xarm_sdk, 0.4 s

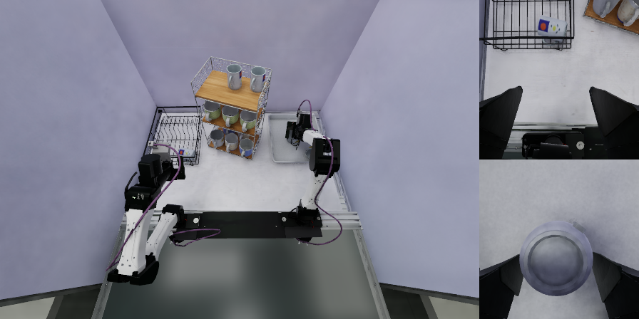R 510 -355 53, 71 -8 -70, -11 -99 -1, 91. L 179 295 266, 83 1 -55, -1 -100 -3, 91. Camera -181 -1 956, 50 0 -87, -1 -100 -1
right.set_servo_cartesian([510.3, -355.3, 53.3, -179.3, -45.4, -7.1])
right.set_gripper_position(844)
left.set_servo_cartesian([179.4, 295.1, 265.9, -177.1, -56.5, -2.8])
left.set_gripper_position(848)

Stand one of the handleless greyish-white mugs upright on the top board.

right.set_servo_cartesian([520.7, -355.5, 63.7, -179.1, -47.1, -7.2])
right.set_gripper_position(812)
left.set_servo_cartesian([179.4, 295.1, 265.8, -177.0, -56.5, -2.8])
left.set_gripper_position(850)
